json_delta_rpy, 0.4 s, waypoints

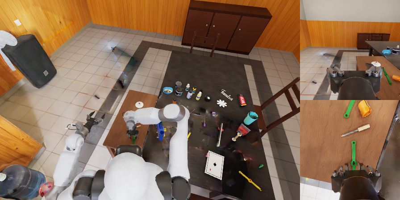R 400 51 16, -7 -1 -100, 1 -100 1, 32. L 540 320 185, 93 -28 -25, -28 -96 5, 90. Camera -119 -62 1162, 63 -1 -77, 1 -100 2

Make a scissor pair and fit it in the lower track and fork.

{"right": {"position": {"x": 0.2, "y": -0.2, "z": -1.5}, "grip": 0.31}}
